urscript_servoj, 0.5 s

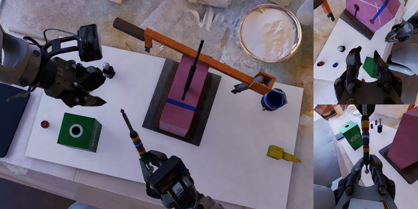R joints -19 -50 -38 -116 -20 25 -24, 249 61 72, 38 87 -31, 87 -45 -19, 17. L joints 35 -13 -19 -111 3 -28 -36, 336 198 132, 12 -70 -71, -78 -51 37, 33. Camera 222 25 864, 18 7 -98, 36 -93 0
servoj([-0.3338, -0.8806, -0.6661, -2.0259, -0.3508, 0.4311, -0.4214]) # right
rq_move(220) # right
servoj([0.6175, -0.2222, -0.3309, -1.9339, 0.0554, -0.4945, -0.6307]) # left
rq_move(185) # left

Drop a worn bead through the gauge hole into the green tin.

rq_move(255) # right
servoj([0.7652, -0.2730, -0.4225, -2.0940, -0.0110, -0.4348, -0.6252]) # left
rq_move(184) # left
